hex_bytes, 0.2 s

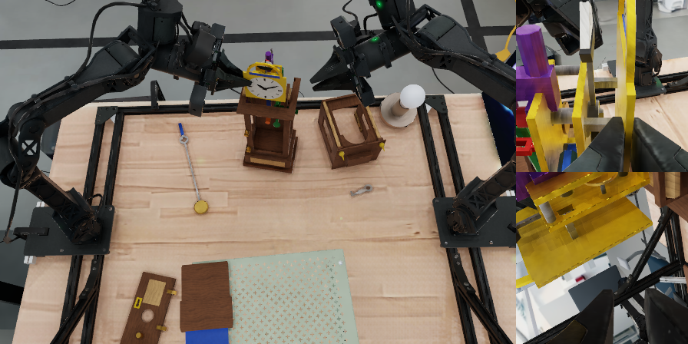R 91 647 477, -90 29 -32, 39 87 -30, 14. L -48 641 481, 95 26 -18, -20 3 -98, 3. Camera 1009, -3 91 41, 100 4 0

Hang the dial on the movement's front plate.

800800800800800800D407F17F37F0800800800FFF
